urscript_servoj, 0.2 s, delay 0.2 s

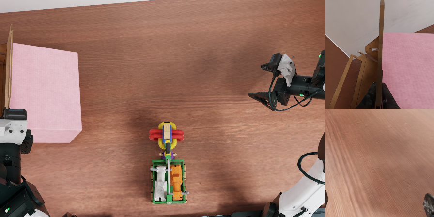R joints -26 114 68 -37 -59 -80, 386 -271 96, 41 75 -52, 86 -51 -5, 97. L joints 38 44 22 9 26 37, 283 372 248, 96 18 -20, 5 -85 -52, 2. Camera 38 20 909, 33 -1 -94, -7 -100 -1
servoj([-0.4577, 1.9895, 1.1852, -0.6516, -1.0307, -1.3882]) # right
rq_move(0) # right
servoj([0.6577, 0.7595, 0.3819, 0.1635, 0.4611, 0.6530]) # left
rq_move(248) # left

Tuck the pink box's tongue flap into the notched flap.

servoj([-0.4756, 1.9655, 1.1766, -0.6500, -1.0597, -1.3938]) # right
servoj([0.2621, 0.5945, 0.3381, 0.1281, 0.0289, 0.8154]) # left
rq_move(255) # left
